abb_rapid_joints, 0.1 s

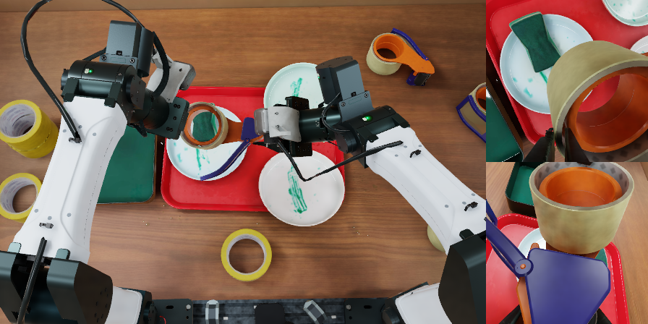R joints 23 94 66 -23 -46 -64, 326 16 197, 13 83 -55, 95 6 32, 37. L joints -9 93 87 -70 14 11, 336 164 222, 22 -28 -94, -37 -91 18, 8. Camera 27 36 890, 33 1 -94, 0 -100 -2
T_ROB_R: MoveAbsJ [23.2,94.0,65.7,-23.1,-45.6,-64.3], vmax, fine, tool0;
T_ROB_R: g_MoveTo 36.6;
T_ROB_L: MoveAbsJ [-9.0,92.6,87.5,-69.5,13.9,11.4], vmax, fine, tool0;
T_ROB_L: g_MoveTo 7.9;

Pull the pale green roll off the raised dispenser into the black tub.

T_ROB_R: MoveAbsJ [22.8,94.1,66.0,-23.8,-44.3,-64.1], vmax, fine, tool0;
T_ROB_R: g_MoveTo 0.0;
T_ROB_L: MoveAbsJ [-12.9,89.1,84.2,-66.6,4.4,-1.4], vmax, fine, tool0;
T_ROB_L: g_MoveTo 0.0;
